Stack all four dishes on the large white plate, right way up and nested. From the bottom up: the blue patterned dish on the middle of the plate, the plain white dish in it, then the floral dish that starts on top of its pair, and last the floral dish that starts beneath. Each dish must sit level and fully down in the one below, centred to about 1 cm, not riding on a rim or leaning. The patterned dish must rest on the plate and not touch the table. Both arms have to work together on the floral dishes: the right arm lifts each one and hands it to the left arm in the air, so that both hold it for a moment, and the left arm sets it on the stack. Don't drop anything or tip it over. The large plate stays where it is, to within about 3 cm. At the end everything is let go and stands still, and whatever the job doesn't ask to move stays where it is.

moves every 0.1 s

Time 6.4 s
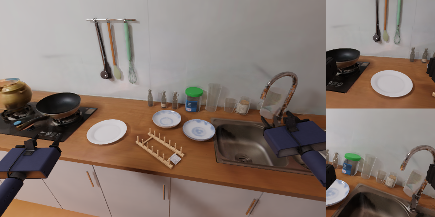C531 R606583376498489599596471499083e632650244 L392597361497489599600500503082e399653215 E500532

B518507492
B518507492
B518507493
B518507493
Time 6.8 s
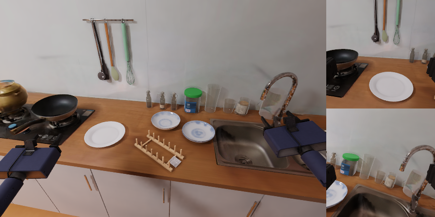C532 R609583368500489599596471497083e632651235 L395598359500489599600500500082e398653213 E500532

B518507493
B518507493
B518507493
B518507493
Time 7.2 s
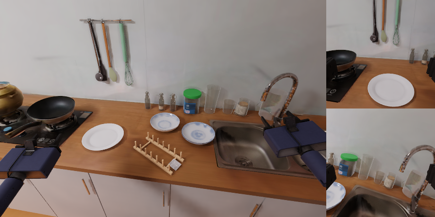C532 R601588371500489599596471496083e623655238 L387602362500489599600500500082e390658216 E500532

B518507492
B518507492
B518507493
B518507493
